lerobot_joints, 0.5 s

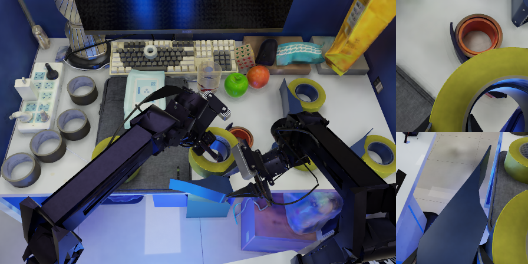R joints -3 90 62 -79 -59 -109, 231 -169 157, -11 87 -49, 99 10 -5, 41. L joints -50 128 124 -50 3 10, 370 -136 164, 31 -48 -82, -86 -51 -3, 27. Camera -14 -3 858, 49 -15 -86, -20 -98 6
{"right_j1.pos": -2.7, "right_j2.pos": 90.0, "right_j3.pos": 61.9, "right_j4.pos": -79.4, "right_j5.pos": -59.4, "right_j6.pos": -109.4, "right_grip.pos": 47, "left_j1.pos": -50.2, "left_j2.pos": 128.5, "left_j3.pos": 124.3, "left_j4.pos": -50.3, "left_j5.pos": 2.9, "left_j6.pos": 9.9, "left_grip.pos": 31}

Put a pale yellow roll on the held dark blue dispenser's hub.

{"right_j1.pos": -2.9, "right_j2.pos": 90.0, "right_j3.pos": 61.5, "right_j4.pos": -79.1, "right_j5.pos": -59.5, "right_j6.pos": -109.7, "right_grip.pos": 0, "left_j1.pos": -50.4, "left_j2.pos": 128.9, "left_j3.pos": 125.3, "left_j4.pos": -50.9, "left_j5.pos": 2.3, "left_j6.pos": 9.8, "left_grip.pos": 50}
